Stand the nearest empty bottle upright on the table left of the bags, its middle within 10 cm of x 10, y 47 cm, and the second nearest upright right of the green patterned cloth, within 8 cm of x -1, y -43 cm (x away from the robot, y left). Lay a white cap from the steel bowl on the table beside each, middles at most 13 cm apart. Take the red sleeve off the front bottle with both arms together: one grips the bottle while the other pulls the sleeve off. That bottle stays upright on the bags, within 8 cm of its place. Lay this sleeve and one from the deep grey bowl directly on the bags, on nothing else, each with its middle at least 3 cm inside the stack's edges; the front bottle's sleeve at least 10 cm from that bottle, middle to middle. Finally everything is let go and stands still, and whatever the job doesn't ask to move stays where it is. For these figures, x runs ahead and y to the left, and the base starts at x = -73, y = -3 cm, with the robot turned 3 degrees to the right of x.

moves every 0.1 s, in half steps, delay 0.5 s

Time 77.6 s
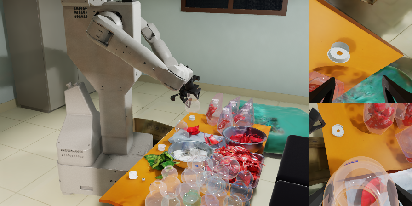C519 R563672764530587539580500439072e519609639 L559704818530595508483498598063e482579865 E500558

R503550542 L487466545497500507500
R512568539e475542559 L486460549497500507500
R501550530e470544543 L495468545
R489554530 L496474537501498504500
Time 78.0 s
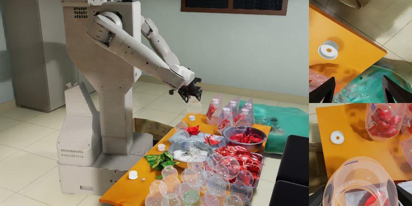C519 R566680772530587539580499440072e519610648 L557697827524597506483498599063e478571868 E500558

R493552530 L494480525
R510542523 L497482519498500502500
R507532519e475532532 L502490510
R503532516e470536527 L501494506
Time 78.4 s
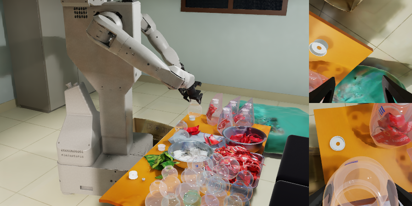C519 R568690778531586540580499440072e517614657 L554691835521598505483498599063e474565871 E500558

R492536513
R483534509
R493522507 L504500497
R499516506e482520511 L503500495
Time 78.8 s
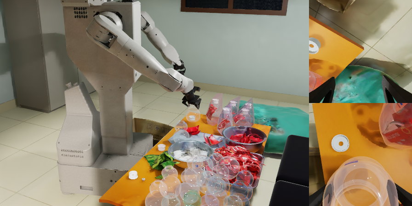C519 R569697782531586540581499441072e514619663 L553689839518598505483498598063e471562872 E500558

R503514504e480522511
R498516502
R490524502
R492520503
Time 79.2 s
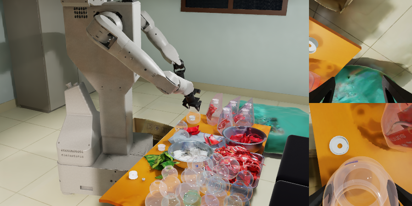C519 R567703783529587540581501441072e510623667 L553689839518598505483498598063e471561872 E500558

R497510505
R497504505e491510506
R498504502e490510504
R494508501
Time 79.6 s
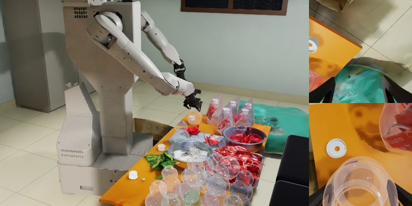C519 R569704783530586540580500440072e508624668 L553688839518598505483498598063e471561872 E500558

R494506501
R496506501
R498504500
R498504500
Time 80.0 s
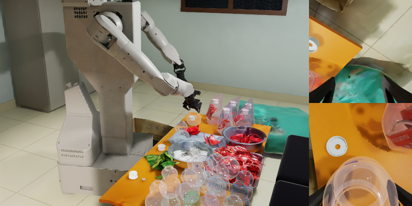C519 R568705784530586541581500441072e508625669 L553688839518598505483498598063e471561872 E500558

R498504500
R498504500
hold
R500502500500500500519
R500502500500500500519
R500502500500500500514
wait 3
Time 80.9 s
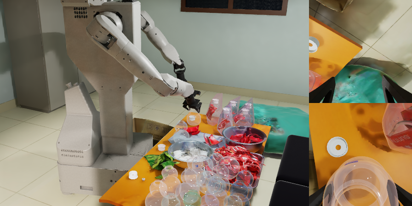C519 R568705784530586541580500441076e507626669 L553688839518598505483498598063e471561872 E500558

hold
hold
hold
R495486493
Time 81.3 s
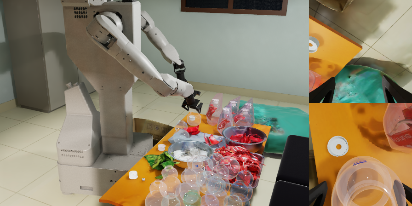C519 R568705784530586541581500441089e507626668 L553688839518598505483498598063e471561872 E500558

R488470486
R476440476
R477422455
R471418436
R468422424
R473454417e507480404
R481482418e514472409
R491492416
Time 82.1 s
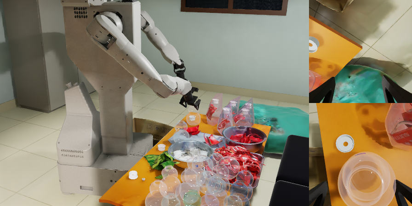C519 R563694781529587541581500441089e507626660 L553688839518598505483498598063e471561872 E500558

R503490445
R496494448
R486496439e506472436
R480494428e504466424
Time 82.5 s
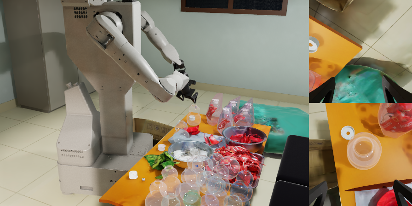C519 R555684768527587541582501443089e506625644 L553688839518598505483498598063e471561872 E500558

R500500437
R512492437499506496500
R496494436
R481492430e481478432
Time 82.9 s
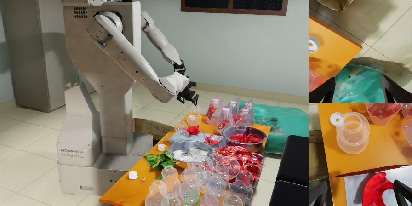C519 R554681757528586542581502441089e506621631 L553688839518598505483498598063e471561872 E500558

R491498445e490480451
R498500439
R493498432
R483494430
